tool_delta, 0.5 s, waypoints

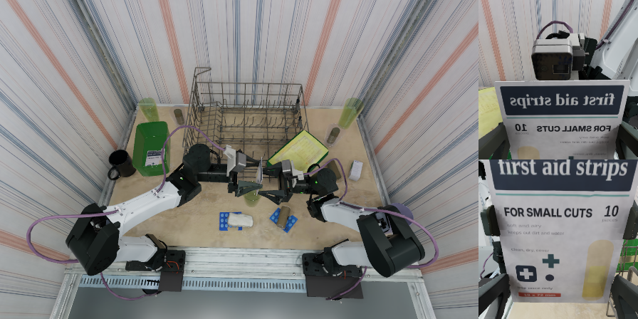R 67 700 361, -99 -11 2, 2 2 100, 74. L 55 655 362, 100 7 -1, -1 -3 -100, 74. Camera 952, 0 84 54, 100 0 0

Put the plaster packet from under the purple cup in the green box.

R500500500500500500517 L511501501499502502495
